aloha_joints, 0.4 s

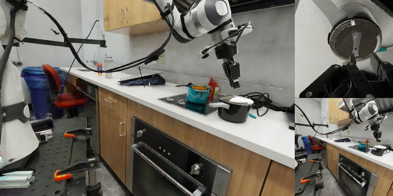R joints -7 30 6 -96 -27 143 53, 755 -62 145, 32 -24 -92, 59 81 0, 32. Camera 214 -458 229, 37 89 -27, 93 -37 6
[-0.121, 0.519, 0.096, -1.677, -0.473, 2.489, 0.931, 0.36]

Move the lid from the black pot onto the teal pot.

[-0.126, 0.528, 0.102, -1.659, -0.448, 2.457, 0.935, 0.35]
